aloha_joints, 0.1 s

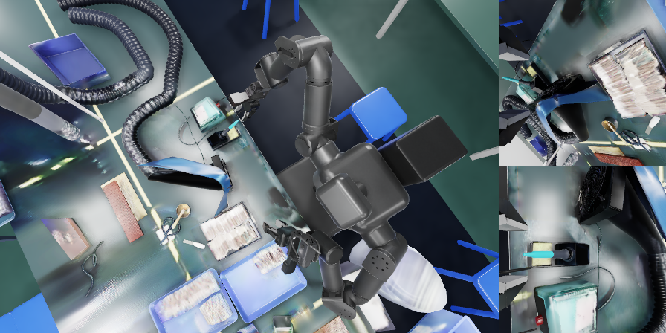R joints 155 -37 -80 -132 -89 -16 12, 125 -544 224, 51 -1 -86, -4 -100 -2, 53. L joints -40 31 -63 -155 138 -64 81, 277 -48 311, 21 -68 -70, 78 -32 54, 58. Camera 341 -102 1505, -9 -16 -98, -85 52 0
[-0.699, 0.544, -1.108, -2.709, 2.406, -1.121, 1.411, 0.54, 2.703, -0.644, -1.405, -2.302, -1.547, -0.282, 0.207, 0.49]

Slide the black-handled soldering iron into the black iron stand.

[-0.699, 0.544, -1.108, -2.709, 2.406, -1.121, 1.411, 0.55, 2.707, -0.613, -1.399, -2.316, -1.546, -0.284, 0.218, 0.50]
